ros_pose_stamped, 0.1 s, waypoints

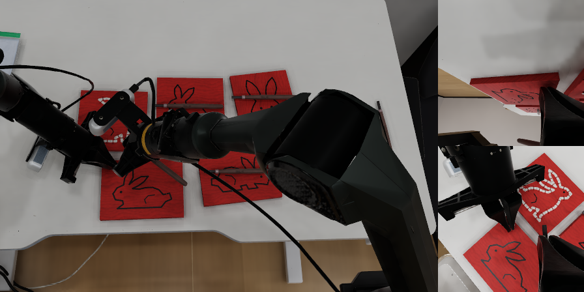R 305 69 94, 31 35 -88, 76 -65 0, 7. L 289 126 26, -24 -60 -76, 96 -26 -9, 0. Camera 0 -5 851, 37 -10 -92, -4 -100 9
right_pose: {position: {x: 0.3047, y: 0.0695, z: 0.0945}, orientation: {x: -0.882, y: -0.405, z: -0.220, w: 0.099}}
right_gripper: {position: 0.0072}
left_pose: {position: {x: 0.2895, y: 0.1257, z: 0.0259}, orientation: {x: 0.736, y: 0.583, z: -0.299, w: 0.172}}
left_gripper: {position: 0.0000}

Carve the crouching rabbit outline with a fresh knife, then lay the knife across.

right_pose: {position: {x: 0.2971, y: 0.0879, z: 0.1030}, orientation: {x: -0.805, y: -0.522, z: -0.262, w: 0.104}}
right_gripper: {position: 0.0000}
left_pose: {position: {x: 0.2879, y: 0.1276, z: 0.0208}, orientation: {x: 0.738, y: 0.586, z: -0.290, w: 0.166}}
